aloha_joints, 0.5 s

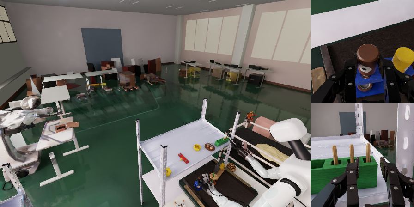R joints 43 -78 -46 45 72 -59 -120, 640 -276 356, 97 -17 17, -16 -99 -4, 33. L joints -40 51 41 -62 21 10 24, 560 239 130, 82 -30 -48, -33 -94 2, 32. Camera -117 1122 1421, 79 -45 -42, -49 -87 0
[-0.697, 0.884, 0.715, -1.075, 0.367, 0.168, 0.423, 0.32, 0.747, -1.363, -0.807, 0.789, 1.249, -1.027, -2.095, 0.34]

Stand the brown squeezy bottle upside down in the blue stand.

[-0.693, 0.931, 0.674, -0.987, 0.379, 0.229, 0.464, 0.00, 0.747, -1.363, -0.807, 0.789, 1.249, -1.027, -2.095, 0.34]
